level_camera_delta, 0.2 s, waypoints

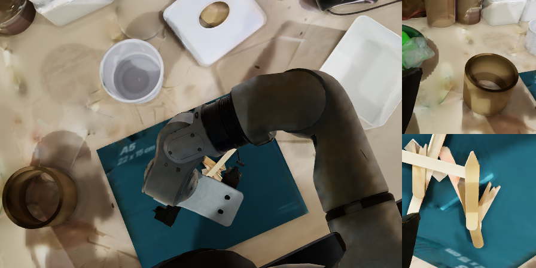R -81 806 14, 0 100 -3, -46 -2 -89, 82. L -320 674 -124, -9 25 97, 99 -4 10, 82. Camera 856, -7 99 11, 100 7 0

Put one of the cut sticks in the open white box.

R501498505503497499500 L500500500
